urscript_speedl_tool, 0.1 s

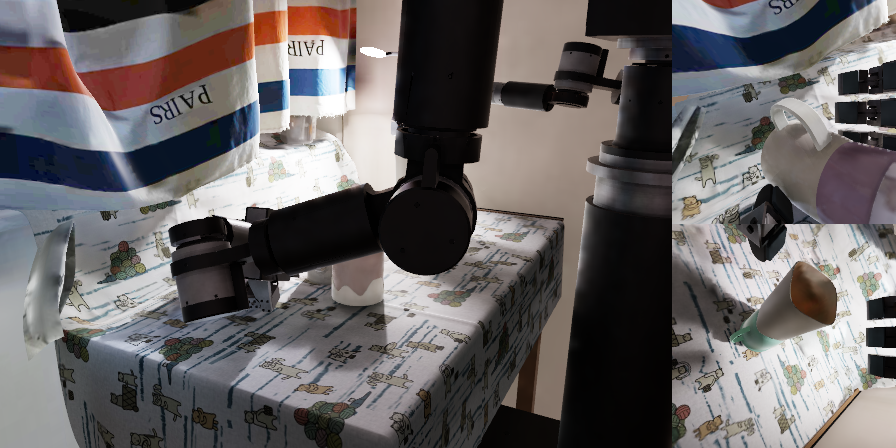R 190 165 1282, -28 95 -16, 8 -14 -99, 114, tips -110 -42 144, -160 -172 131, -135 -194 130, -108 -212 123. L -200 329 920, -96 12 26, 21 -30 93, 76, tips -110 53 139, -131 140 137, -106 160 138, -81 179 129. Camera 377, 0 26 96, 100 0 0

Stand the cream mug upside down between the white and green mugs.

speedl(in_tool([0.000, 0.000, 0.000, 0.00, 0.00, 0.00]), a=5) # right
rq_move(0) # right
set_thumb([0.000, 0.000, 0.000]) # right
set_index([0.000, 0.000, 0.000]) # right
set_middle([0.000, 0.000, 0.000]) # right
set_ring([0.000, 0.000, 0.000]) # right
speedl(in_tool([0.002, -0.003, -0.001, 0.00, 0.00, 0.00]), a=5) # left
rq_move(137) # left
set_thumb([-0.005, 0.014, -0.008]) # left
set_index([-0.009, 0.004, -0.036]) # left
set_middle([-0.034, 0.044, 0.005]) # left
set_ring([-0.028, 0.041, 0.018]) # left
